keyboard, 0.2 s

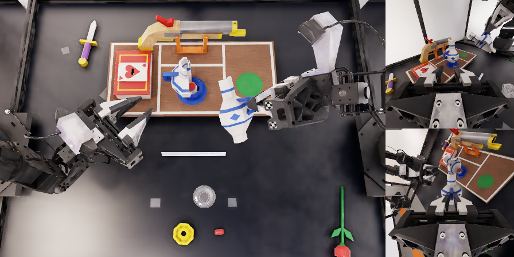R 106 509 192, -72 68 17, 65 55 53, 8. L -107 587 213, 71 14 69, 70 1 -72, 30. Camera 693, -1 96 27, 100 1 0

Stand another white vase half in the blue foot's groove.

R> a8 r5 w23 i10 q6 j5 x8 L> d5 f12 s16 k2 q2 j1
